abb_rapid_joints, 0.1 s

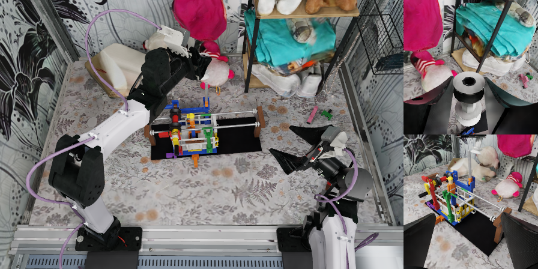R joints -17 27 11 39 -62 21, 216 -206 260, 66 73 18, 74 -67 0, 89. L joints -29 99 77 21 9 -13, 469 13 312, 80 -60 -2, -58 -79 20, 40. Camera -157 -10 963, 49 3 -87, 1 -100 -3
T_ROB_R: MoveAbsJ [-16.6,26.7,10.8,38.6,-62.0,20.8], vmax, fine, tool0;
T_ROB_R: g_MoveTo 89.1;
T_ROB_L: MoveAbsJ [-28.6,99.3,77.1,21.4,8.8,-13.2], vmax, fine, tool0;
T_ROB_L: g_MoveTo 39.7;

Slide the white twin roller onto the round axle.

T_ROB_R: g_MoveTo 89.9;
T_ROB_L: MoveAbsJ [-28.8,98.0,77.5,25.6,9.4,-13.0], vmax, fine, tool0;
T_ROB_L: g_MoveTo 0.0;
